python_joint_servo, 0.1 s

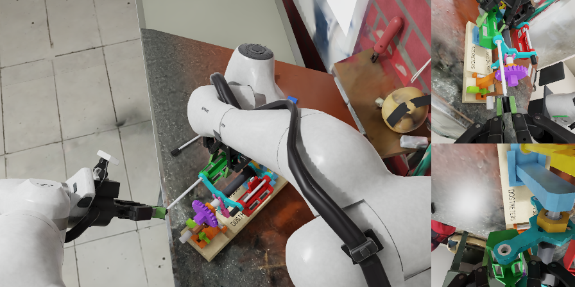R joints 27 17 -19 -116 24 122 53, 548 -90 159, -15 23 -96, -85 -53 0, 45. L joints -7 6 13 -137 -64 108 87, 452 75 196, -6 -85 -52, -59 -39 71, 12. Camera 2 62 1208, 50 -13 -86, -25 -97 0
right.servo_j([0.472, 0.294, -0.336, -2.018, 0.415, 2.137, 0.926])
right.gripper.move(0.045)
left.servo_j([-0.121, 0.106, 0.224, -2.384, -1.115, 1.885, 1.518])
left.gripper.move(0.012)

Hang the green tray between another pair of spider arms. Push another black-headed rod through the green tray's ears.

right.gripper.move(0.005)
left.servo_j([-0.127, 0.122, 0.217, -2.367, -1.125, 1.887, 1.513])
left.gripper.move(0.000)
